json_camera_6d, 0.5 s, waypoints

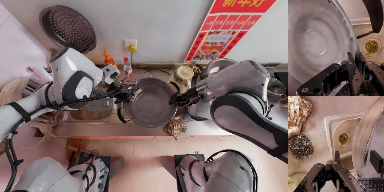R 163 42 581, -45 35 82, -89 -24 -39, 56. L -94 25 584, 42 41 81, -90 13 41, 12. Camera 825, 2 -42 -91
{"right": {"position": [0.163, 0.042, 0.581], "rotation": [-0.061, 0.908, -0.414, -0.891, -0.236, -0.387], "gripper": 0.056}, "left": {"position": [-0.094, 0.025, 0.584], "rotation": [-0.066, 0.901, -0.429, -0.905, 0.127, 0.406], "gripper": 0.012}}

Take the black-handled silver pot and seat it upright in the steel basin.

{"right": {"position": [0.157, 0.036, 0.578], "rotation": [-0.067, 0.893, -0.445, -0.894, -0.251, -0.370], "gripper": 0.012}, "left": {"position": [-0.093, 0.024, 0.584], "rotation": [-0.065, 0.901, -0.429, -0.904, 0.129, 0.408], "gripper": 0.000}}
